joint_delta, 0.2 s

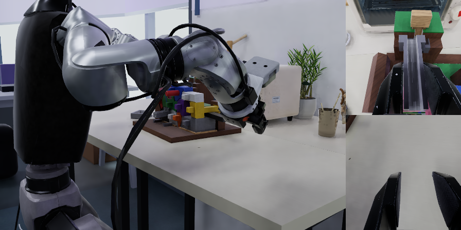R joints 24 -66 -43 -15 61 49 33, 235 -301 98, 74 34 -58, 26 -94 -22, 34. L joints -48 64 -25 -20 -104 40 55, 376 151 156, 86 -6 -51, -6 -100 1, 20. Camera -232 -733 236, 55 81 -19, 83 -56 0

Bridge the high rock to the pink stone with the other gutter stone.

R500500500500500500500501 L492456514513522522512486
